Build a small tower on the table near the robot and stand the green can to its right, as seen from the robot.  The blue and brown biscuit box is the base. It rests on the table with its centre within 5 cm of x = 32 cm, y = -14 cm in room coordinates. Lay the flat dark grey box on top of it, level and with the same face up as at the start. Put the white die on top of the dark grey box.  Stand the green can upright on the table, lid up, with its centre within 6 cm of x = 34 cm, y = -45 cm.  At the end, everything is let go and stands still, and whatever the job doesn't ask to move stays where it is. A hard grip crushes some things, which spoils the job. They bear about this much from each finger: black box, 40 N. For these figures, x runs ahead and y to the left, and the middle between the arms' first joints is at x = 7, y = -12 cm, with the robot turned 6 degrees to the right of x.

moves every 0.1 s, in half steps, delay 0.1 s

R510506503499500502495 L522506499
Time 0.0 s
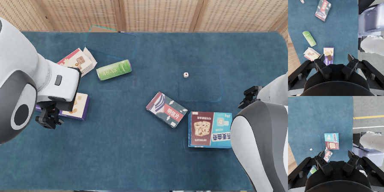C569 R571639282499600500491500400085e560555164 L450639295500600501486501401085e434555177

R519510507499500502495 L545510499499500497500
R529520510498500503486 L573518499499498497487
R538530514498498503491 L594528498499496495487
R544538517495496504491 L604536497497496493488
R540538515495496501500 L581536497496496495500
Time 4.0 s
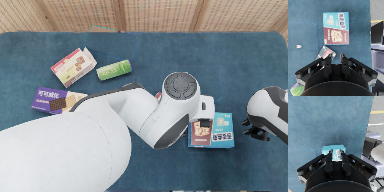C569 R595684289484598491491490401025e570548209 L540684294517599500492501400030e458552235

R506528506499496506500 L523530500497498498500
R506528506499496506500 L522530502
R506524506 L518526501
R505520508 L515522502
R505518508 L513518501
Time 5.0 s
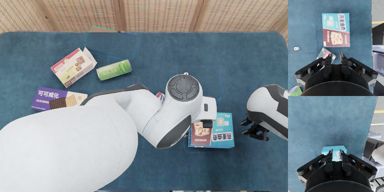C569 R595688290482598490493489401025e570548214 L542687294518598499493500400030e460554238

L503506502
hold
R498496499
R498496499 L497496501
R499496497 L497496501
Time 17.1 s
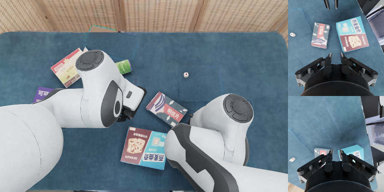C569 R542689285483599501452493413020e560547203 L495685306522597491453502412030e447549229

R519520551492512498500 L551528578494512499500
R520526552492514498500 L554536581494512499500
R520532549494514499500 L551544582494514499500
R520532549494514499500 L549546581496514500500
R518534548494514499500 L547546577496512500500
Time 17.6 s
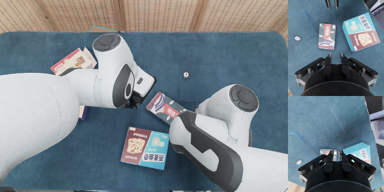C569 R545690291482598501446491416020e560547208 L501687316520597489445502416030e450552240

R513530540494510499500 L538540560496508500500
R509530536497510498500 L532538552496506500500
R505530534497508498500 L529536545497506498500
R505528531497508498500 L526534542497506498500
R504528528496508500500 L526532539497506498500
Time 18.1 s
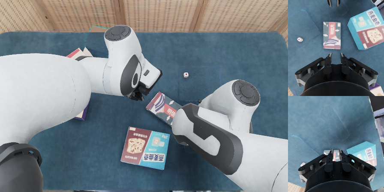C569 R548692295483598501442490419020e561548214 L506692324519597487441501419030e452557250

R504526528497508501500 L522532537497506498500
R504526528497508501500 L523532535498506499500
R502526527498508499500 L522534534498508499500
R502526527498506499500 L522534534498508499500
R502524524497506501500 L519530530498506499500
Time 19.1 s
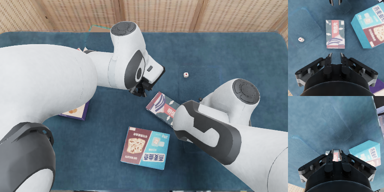C569 R549694297482598501439490421020e561549218 L508694328519597486439500421030e453560256

R499518518 L511520516
R497516512 L509518512
R497512505 L506512506
R495506501 L502502501
R494498499 L500496500
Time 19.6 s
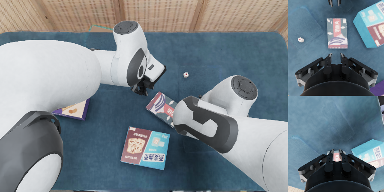C569 R549697300482598500438489422020e561550222 L510698331519597484437500422030e454563260

R495494497 L499490497
R496492495 L498492496
R499492495 L496492495
R500492496 L496492495
R502492497 L496492495
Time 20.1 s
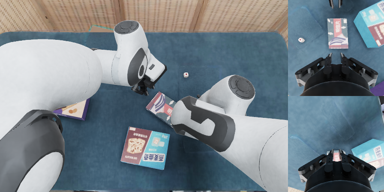C569 R548698300482598500438489422020e560550223 L510698331520597484437500422030e454563260

R502492497 L496492495
R500492496 L496494495
R500494496 L496496495
R500496493 L497500493
R501498491 L497502493
R501500491 L497502493
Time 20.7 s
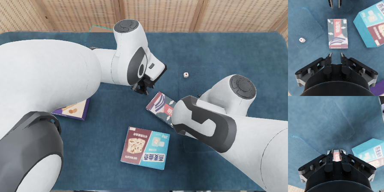C569 R549697300482598501438490422020e560550222 L510697331519597484437500422030e454563259

R500500493 L498502496
hold
hold
hold
hold
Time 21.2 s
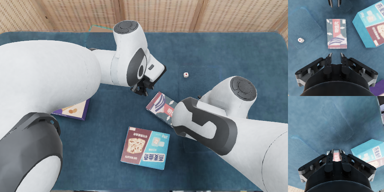C569 R549697299482598501438490422020e560550222 L509697330519597484437500422030e454563259

R499510502 L501510503
R499518502 L502518501
R499534502 L502534501
R500552504 L504550500
R500564507 L507560504
R501572510499494497500 L509566505
R500568512499494497500 L509562508
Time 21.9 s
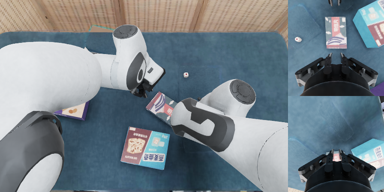C569 R548700298482598501436489424020e560551225 L509702329519597485438500422030e454564260

R499560513499494497500 L511556509
R495550520 L511546509
R495544525 L513540510
R490538529 L519532507
R488534532 L523530504
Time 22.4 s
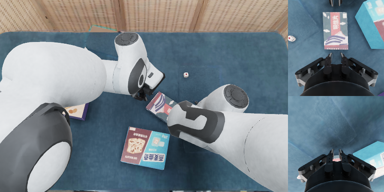C569 R548706297483599500436489424020e559553230 L509707328519597485438500422030e455566263

R482532534 L526526499
R480530537 L529526499
R475526541502496501500 L533526492
R473520545503496502500 L537526485497500498500
R471514548506496501500 L541524478
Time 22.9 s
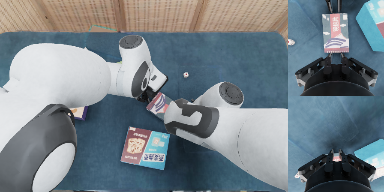C569 R545707300482598501437489423020e558554233 L512708326519597485436500423030e457567264

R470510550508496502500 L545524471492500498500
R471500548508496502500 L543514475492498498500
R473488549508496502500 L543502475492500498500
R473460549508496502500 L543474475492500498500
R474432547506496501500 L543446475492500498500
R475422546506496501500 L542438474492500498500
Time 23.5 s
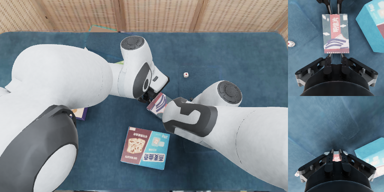C569 R545706301482598501438490422020e558553232 L513707326519597485436501423030e457566263

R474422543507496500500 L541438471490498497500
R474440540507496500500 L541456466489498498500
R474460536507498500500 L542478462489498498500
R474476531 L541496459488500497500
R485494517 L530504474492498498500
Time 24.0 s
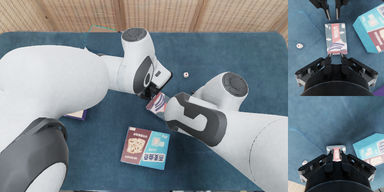C569 R542696305481598505438492422020e559551225 L516699324519597484435500424030e456563258

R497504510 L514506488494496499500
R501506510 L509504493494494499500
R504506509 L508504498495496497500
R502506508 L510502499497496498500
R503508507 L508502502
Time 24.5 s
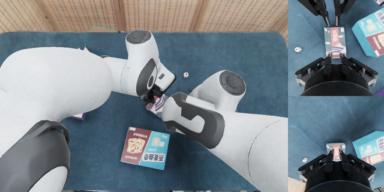C569 R541695306481598505439492422020e559551224 L517699322518597482435498424030e457563258

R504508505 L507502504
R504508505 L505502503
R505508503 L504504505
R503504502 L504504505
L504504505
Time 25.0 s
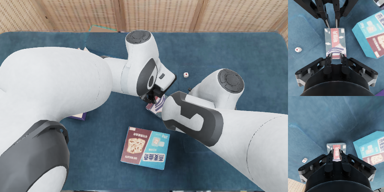C569 R541696307481598504439492421020e559551226 L518699322519596482436498423030e457563258

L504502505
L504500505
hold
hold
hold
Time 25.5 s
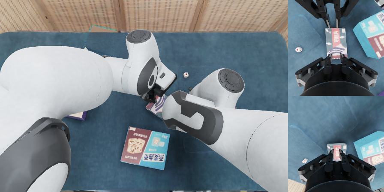C569 R542696307482598504439492422020e559551226 L519699323520596482436498423030e457563259

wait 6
R506498494 L492498505
R511498490502500497500 L487496511
R524500479504498493506 L471494525503498499500
R535502469507500492506 L457490537
R542506465508502491509 L448492544503496499500
R544506461511502490500 L445492544
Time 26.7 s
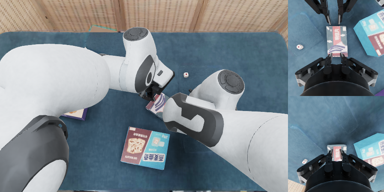C569 R544697305484599505439494421026e559551226 L515699327520596483439499421030e455564260

R537516469510500492500 L459506534503500499500
R529526475509500493500 L472522523
R519536484508500495500 L487538511
R512542491505498496500 L496546507
R508542495 L499542509
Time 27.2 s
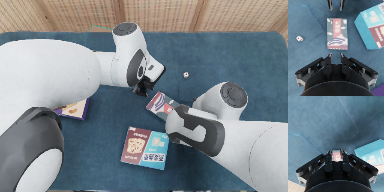C569 R548700301487599508439498421029e559551226 L510701330521596483440498420030e454565262

R505544499 L498538511
R503542502 L500532512504504500500
R504538505 L500526512504504500500
R503536507 L501524510507504500500
R503534511 L501524510507504500500
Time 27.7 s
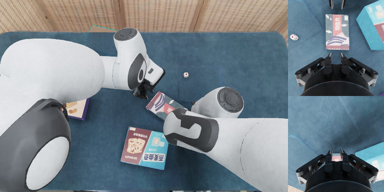C569 R548705300488599507439498421029e558553230 L510706330521596482441498420030e454567265

R504532512 L500522507506504501500
R503532514 L501522505504506500500
R504528512 L500518507504506500500
R504524512 L499514509506506501500
R505520510 L498510511506504501500
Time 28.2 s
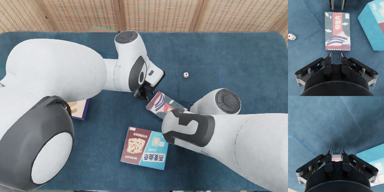C569 R547707300488599507439498420029e558554233 L510709329521596482441498420030e455569266

R505518510 L498508511506504501500
R505516510 L498506511506504501500
R507516509 L498506511506504501500
R507514509 L498506508504504500500
R504512505 L497506505
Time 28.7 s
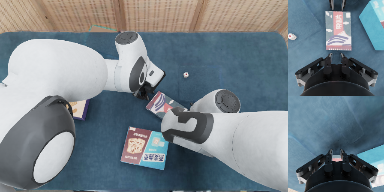C569 R548709301488599508439499421029e558554234 L511709330521596483440499420030e455569266

R502508504 L496504502
hold
hold
R500496500
R500496500
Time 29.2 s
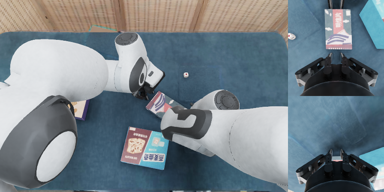C569 R548710302488599509439500421029e558556237 L510710331521597484439500421030e456569267

R500496500
R497496501 L502500497
R495496501 L505500496
R490496505 L510500492
R486496508 L513500489
R482498510 L515500486
R479500511 L518500485
R475500511500500500500 L521502480
R471498513 L522502476498498499500
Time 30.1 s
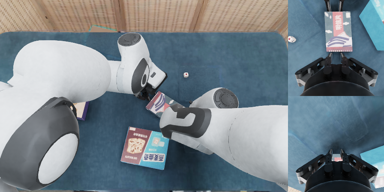C569 R547709304488599510440501420029e558556237 L513710329520597484438500422030e457569266

R469494516502500501500 L525504471496498500500
R466490522503500502500 L531504465494498499500
R462488524 L533504461494500499500
R459486529505500503500 L537504457492500498500
R459480529 L537498457492500498500
R461474530 L536492459492500498500
R462446528 L536464459492500498500
R463418527 L536438459492500498500
R463408527 L536428459492500498500
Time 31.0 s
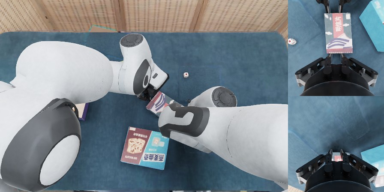C569 R546709305487599511440501420029e558555236 L514709329521597484437501422030e457569265

R462404521 L535424453491500499500
R460420516 L533440450491498499500
R459438510 L531460444489498498500
R458454508 L532476440488498500500
R457464505 L531486437488498500500
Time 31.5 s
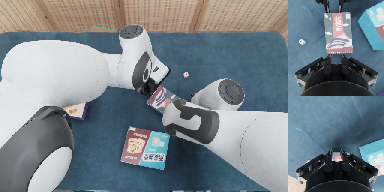C569 R546701308486598511440501420029e558552230 L514701332521597486437502422030e456566262

R459466506 L533488438488498500500
R459466506 L533488438488500500500
R459466506 L532488440488500500500
R459466506 L532488440488500500500
R453442497504492498500 L523464423488492500500
R447418487502484497500 L513440405489484498500
R434396465502476497500 L495416376489474498500
R436404466504480498500 L499422381489478498500
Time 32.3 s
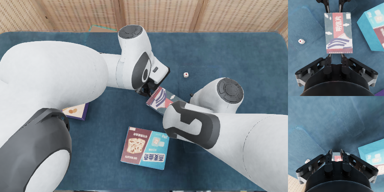C569 R546698306487599509444501417029e559551225 L512699329521597486441501419030e455563258

R430398449504476498500 L490412361492474498500
R427412440504476498500 L489424356492474498500
R424424433502474497500 L484436348492472498500
R422434432503474495500 L484446353494474499500
R420448431503472495500 L483458354494474499500
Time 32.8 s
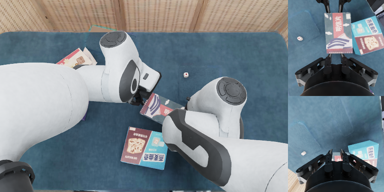C569 R541688299487599507455500411029e560548211 L505689317523597488452500413030e451554244

R420456431505472496500 L481466356497474498500
R421464434505474496500 L486472361497474498500
R419472433505472496500 L485480362497474498500
R420478431505470496500 L485486362497474498500
R421480434504470498500 L488490369497474498500
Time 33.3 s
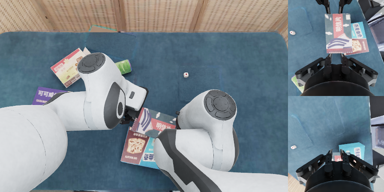C569 R533686288488599505467500406029e560547201 L495686300525596490464500407030e447548226

R421490437504470498500 L489500374499474497500
R426496441505472499500 L496504383499474497500
R429500448505476499500 L502506396499478497500
R436496459507480500500 L511500416499484497500
R445502474506486501500 L523504439499490497500
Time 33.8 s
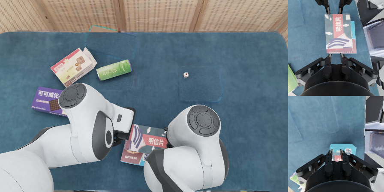C569 R527689278490600502481500402029e560547197 L487689285526596494478500403030e445547213

R452506487508490502500 L531508456498492496500
R455510494507494504500 L535512465498494496500
R455508497505494503500 L536510471498496496500
R454512496502496504500 L537514473
R453512497 L539516474496500495500
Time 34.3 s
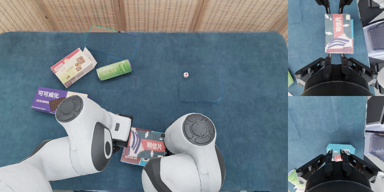C569 R526691276491600503485502401029e559547199 L486691281526596496482501402030e444547211

R453514497 L538520476496502495500
R453514497502496504500 L538522476494502494500
R453512497502496504500 L539520477494502494500
R453510500502496504500 L541516478494502494500
R455502501 L542510481494502494500
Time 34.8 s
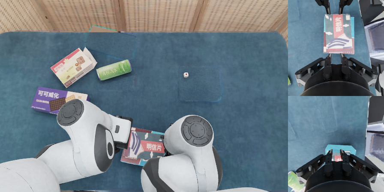C569 R526695275491600503485502401029e558547203 L486695281526596497483501402030e445547214

R455498501 L542504481494502494500
R455496501 L542502481494502494500
R455496501 L544500482494502494500
R455496501 L544500482494502494500
R456496499 L544500482494502494500
R456496499 L544500482494502494500
R456496499 L544500482494502494500
R462496498 L536500482494502494500
R468498495 L529500483494502494500
R481498489499498502500 L515500483495500497500
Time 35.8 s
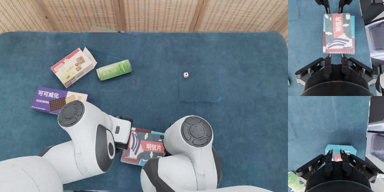C569 R526695275491600503485502401029e557547204 L486696281526597497483501402030e446547216

R495498485499500502500 L502498485
R506498478498500499500 L488498486497498498500
R518496474497502498500 L475496487
R524490472 L469488489497496501500
R530482469 L465482488
R529470478 L463470492
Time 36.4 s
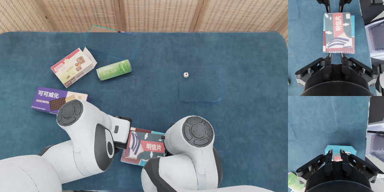C569 R526695275491600502484501401029e558547203 L485696281526596496482501402030e445547215

R532460486 L464462495
R538460514499496497500 L458462503499494502500
R547462542499494495500 L453466512499494502500
R548470557499492495500 L452474513499492502500
R548478571496492495506 L446480512497492501500
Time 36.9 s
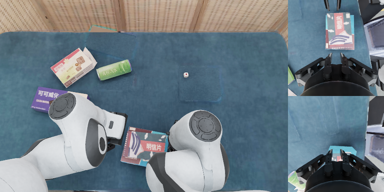C569 R531690280490599503485502401029e559547201 L481691284526596497481502402030e444547211

R544488578496490495506 L444484511497492501500
R542498581494490494506 L443484510497494501500
R532508559492492493500 L456486504
R531514561491492492500 L453486500
R531514565492490490500 L450484498e504502465
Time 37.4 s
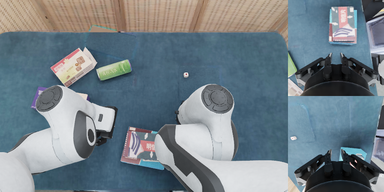C569 R536687294491599504489503401035e559547208 L474690288526597497484501401030e443547210

R535512577493490491500 L443484498e505502464
R531508561493492491500 L451484496
R532510563493492491507 L449484495
R532510568493490491507 L449486492
R534510579493490491507 L442486491
